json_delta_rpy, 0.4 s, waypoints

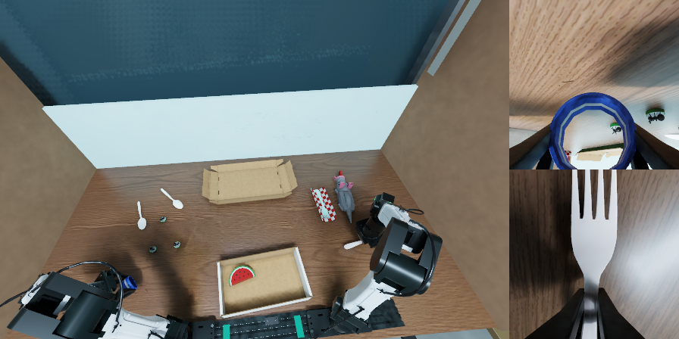R 246 -437 35, -1 -7 -100, -98 -18 2, 9. L 159 449 63, 33 -48 -81, 81 59 -1, 52. Camera -45 9 872, 65 -4 -76, -8 -100 -2

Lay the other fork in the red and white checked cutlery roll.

{"right": {"position": {"x": 11.9, "y": 5.5, "z": 64.8}, "rotation": {"roll": -0.1, "pitch": -0.5, "yaw": 6.2}, "grip": 0.00}, "left": {"position": {"x": -0.8, "y": 1.8, "z": 0.7}, "rotation": {"roll": 0.3, "pitch": 0.5, "yaw": -0.4}, "grip": 0.11}}
